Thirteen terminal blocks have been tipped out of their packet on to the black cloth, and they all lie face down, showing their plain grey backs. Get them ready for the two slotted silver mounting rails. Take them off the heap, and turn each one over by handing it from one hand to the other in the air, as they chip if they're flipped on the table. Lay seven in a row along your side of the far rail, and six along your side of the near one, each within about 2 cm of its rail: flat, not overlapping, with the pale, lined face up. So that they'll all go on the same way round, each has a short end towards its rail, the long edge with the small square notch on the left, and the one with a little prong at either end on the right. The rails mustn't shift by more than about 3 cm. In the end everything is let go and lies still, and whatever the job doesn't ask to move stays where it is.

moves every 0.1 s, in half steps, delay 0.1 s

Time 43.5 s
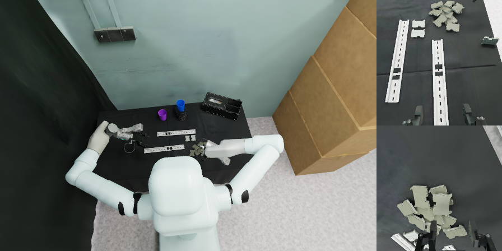C558 R522818381488597523452515413047e597716349 L428799402570571507510500400059e370726324

R456496474498486517513
R457500473498486517509
R459502471498486517500
R457506470497486516500
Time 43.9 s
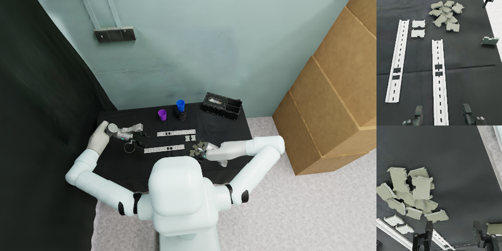C558 R513817376474594521460509409059e598717348 L428799402570571507510500400059e370726324

R459508471497486516500
R460510473498486514500e503524500
R463512473498486514500e503526500
R463510475497486516500
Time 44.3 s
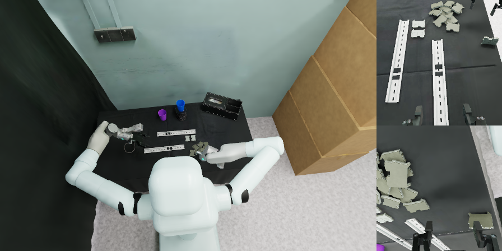C558 R504818371462591517469505405059e598719348 L428799402570571507510500400059e370726324

R468510479497486516500
R472514486497488516500
R477514487497488513500
R488512492498492509500
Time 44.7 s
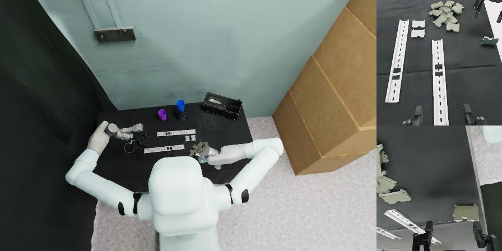C558 R497819368450586511479500402059e598722348 L428799402570571507510500400059e370726324

R490510494498494509500e504518496
R488510495498494509500e505520494
R487508497499492510500
R493506499499496507500
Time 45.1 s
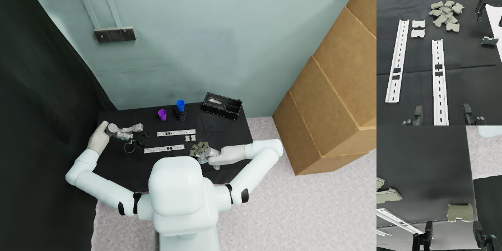C558 R495821366444583507485498401059e599725348 L428799402570571507510500400059e370726324

R496508499498496506500
R491510498498492509500
R492512501499492510500
R497510500499496504500
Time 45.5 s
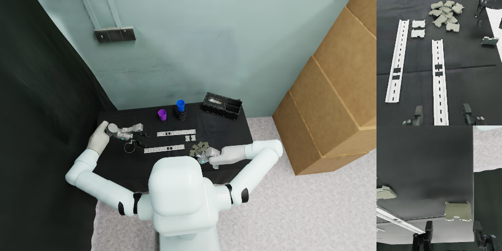C558 R493822366439579503490496401059e599726348 L428799402570571507510500400059e370726324

R501506499
hold
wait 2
R491510495499500501500
R484518488499500504500
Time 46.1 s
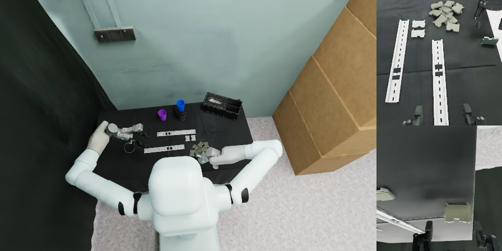C558 R493823366438578502491496400059e598727349 L428799402570571507510500400059e370726324

R477526487
R475532486499502504500
R477528490
R483522495
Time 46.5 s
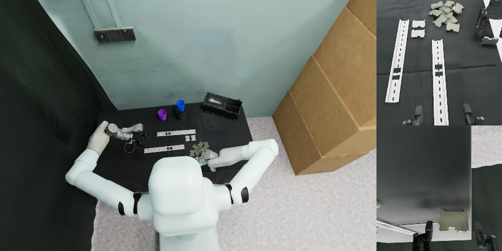C558 R488828363436577502491495401059e595730351 L428799402570571507510500400059e370726324

R486514501
R487510502
R493506502
R495502503e500512497
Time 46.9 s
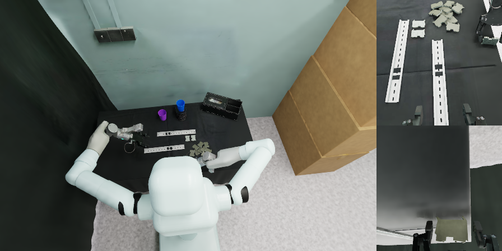C558 R486831363436577502491495401059e593733353 L428799402570571507510500400059e370726324

R497500503500500500478e503510497
R499500501500500500478
R500500503500500500485
R500500503500500500491
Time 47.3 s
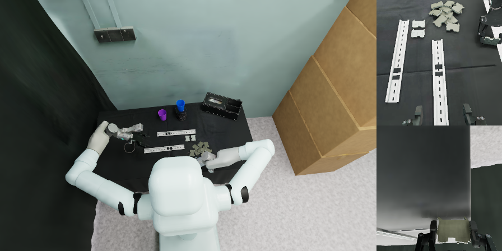C558 R486831363436577502491494401047e593734353 L428799402570571507510500400059e370726324

R500500503500500500491
R499500501500500500491
R500488506
R503474508
R508466512493508499490
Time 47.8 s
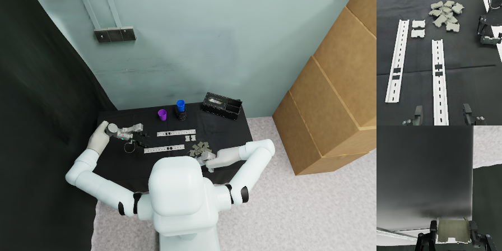C558 R486830364436577501491494401047e593733352 L428799402570571507510500400059e370726324

R512468513486516498490
R516470515479522497490
R519474514474524496490
R521476516476526494490
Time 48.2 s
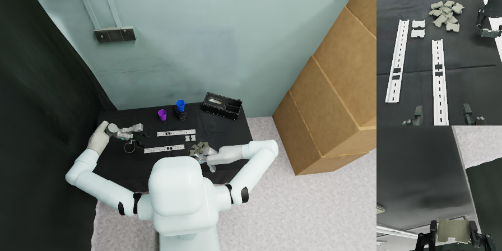C558 R489825365438578500481484403047e596731351 L428799402570571507510500400059e370726324

R525478517476526494490
R526482515476526494490
R528484517474528496490
R528486517474528496490
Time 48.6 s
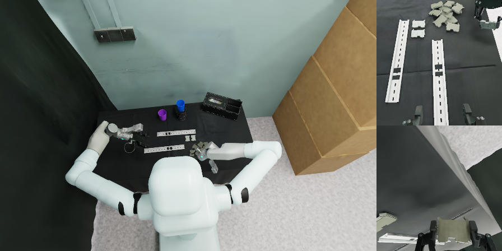C558 R493822367441580495462467413047e599729348 L428799402570571507510500400059e370726324

R531488517476526494490
R531490517476526494490
R532490515476528494490
R532492515474528493490
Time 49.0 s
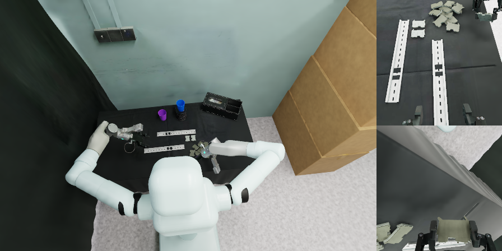C558 R500819369442581490444452433047e601728345 L428799402570571507510500400059e370726324

R532492515474526493490
R532494515476526494490
R532494515476528494490
R533496514474528493490
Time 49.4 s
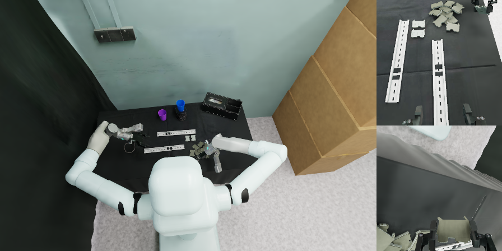C558 R506818371444581485430444456047e603727343 L428799402570571507510500400059e370726324

R535498512474526493490
R536498511473526495490e508502491
R536500511473528495490e508500491
R533500511476528494490
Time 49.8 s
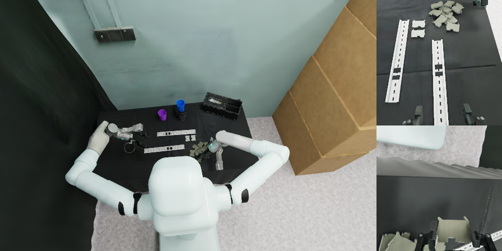C558 R513817373444580480422440482047e604726342 L428799402570571507510500400059e370726324

R535502509474526493490
R536500511474526493490
R535502512474526493490
R535502509474526493490
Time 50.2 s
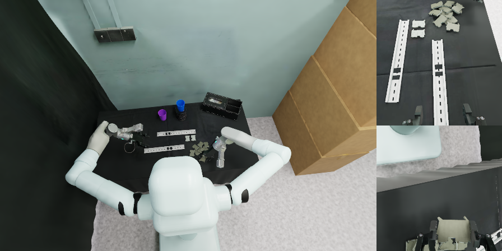C558 R519817374443578476418443509047e604725342 L428799402570571507510500400059e370726324

R535504509474526493490
R535504509473526495490
R535504509474526493490
R535506509474526493490
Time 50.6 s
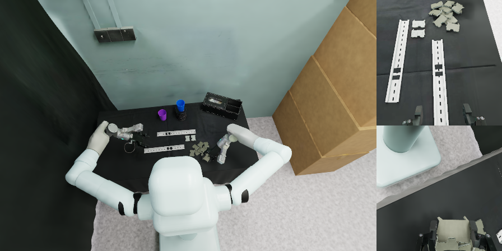C558 R526817376440575471421450535047e604724342 L428799402570571507510500400059e370726324

R535504509474528493490
R535506509473528492490e505514494
R535506509473526492490e507520493
R532508507473526495490
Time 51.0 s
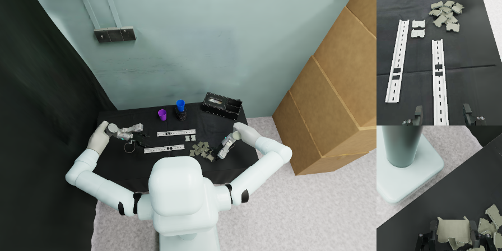C558 R533818377438572469428464559047e604724342 L428799402570571507510500400059e370726324

R533510505473528495490
R533512505473528495490
R529512504476524494490
R519510503484514494490
